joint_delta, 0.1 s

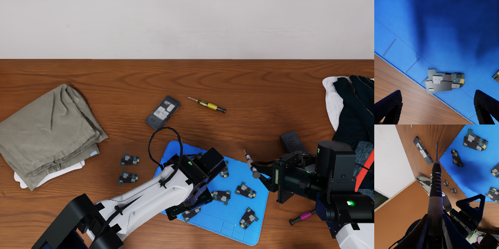R joints 1 56 39 -30 -43 87, 257 -129 193, 49 69 -54, -71 -5 -71, 15. L joints -46 98 62 -55 0 -71, 198 40 56, -1 1 -100, 42 -91 -1, 76. Camera 23 35 837, 48 1 -88, 1 -100 0

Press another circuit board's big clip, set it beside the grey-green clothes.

R500500500500500500485 L469521489529505423501
